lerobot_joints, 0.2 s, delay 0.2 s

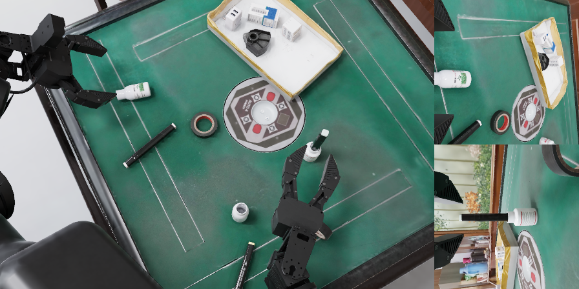R joints -15 -50 45 -133 124 -21 48, 479 -58 156, 91 33 -26, -34 94 0, 46. L joints 29 30 42 -131 5 50 -66, 355 397 91, 61 -39 -69, -54 -84 0, 108. Camera 166 -80 968, 24 21 -95, 67 -74 0
{"right_j1.pos": -15.2, "right_j2.pos": -50.5, "right_j3.pos": 45.1, "right_j4.pos": -133.5, "right_j5.pos": 123.7, "right_j6.pos": -21.2, "right_j7.pos": 48.0, "right_grip.pos": 42, "left_j1.pos": 28.7, "left_j2.pos": 30.2, "left_j3.pos": 42.2, "left_j4.pos": -131.0, "left_j5.pos": 5.1, "left_j6.pos": 49.6, "left_j7.pos": -65.6, "left_grip.pos": 100}

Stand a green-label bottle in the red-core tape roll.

{"right_j1.pos": -15.2, "right_j2.pos": -50.5, "right_j3.pos": 45.1, "right_j4.pos": -133.5, "right_j5.pos": 123.7, "right_j6.pos": -21.2, "right_j7.pos": 48.0, "right_grip.pos": 43, "left_j1.pos": 27.6, "left_j2.pos": 30.7, "left_j3.pos": 37.1, "left_j4.pos": -128.6, "left_j5.pos": 3.2, "left_j6.pos": 47.2, "left_j7.pos": -64.6, "left_grip.pos": 100}
